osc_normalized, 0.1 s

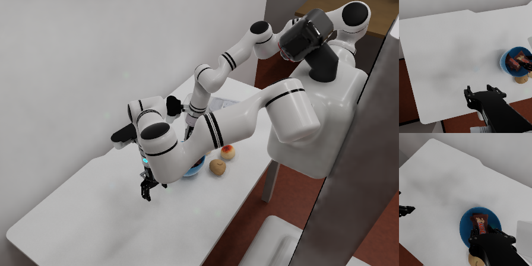R 374 71 109, 18 12 -98, 57 -82 0, 30. L 322 300 153, -1 0 -100, -16 -99 0, 62. Camera -136 744 1006, 40 -60 -70, -83 -56 0

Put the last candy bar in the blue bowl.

[0.000, 0.001, -0.040, -0.006, 0.009, 0.006, 1.00, 0.000, 0.000, 0.000, 0.000, 0.000, 0.000, -1.00]
